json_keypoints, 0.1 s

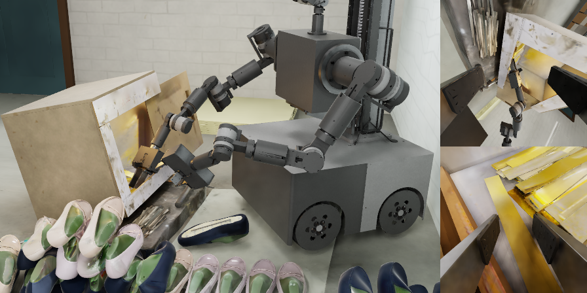R 634 -240 71, 58 29 -76, 25 -95 -18, 41. L 567 51 224, 34 -80 -49, 66 -17 73, 85. Camera 960 1612 909, -33 -88 -34, -94 35 0
{"right": {"points": [564.8, -275.7, 162.4, 626.7, -211.5, 76.6, 641.9, -269.3, 65.8]}, "left": {"points": [526.8, 147.6, 282.6, 602.0, 42.3, 262.2, 532.8, 60.1, 185.3]}}

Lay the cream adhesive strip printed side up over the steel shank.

{"right": {"points": [563.9, -278.5, 157.6, 626.3, -211.9, 74.0, 642.7, -269.2, 62.6]}, "left": {"points": [526.8, 147.6, 282.6, 602.3, 42.2, 262.5, 532.4, 60.2, 185.0]}}
